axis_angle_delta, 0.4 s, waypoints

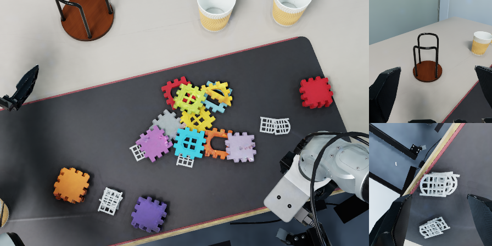R 215 -232 37, -2 -1 -100, 79 61 -2, 57. L 460 193 185, 77 -62 -15, -63 -78 0, 82. Camera 58 1 929, 32 -6 -95, -19 -98 0

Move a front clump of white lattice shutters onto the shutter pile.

right position: -0.3 0.2 -2.4; rotation: 0.80 0.57 -0.17 0.2; gripper: 5.8
left position: 0.0 0.0 0.0
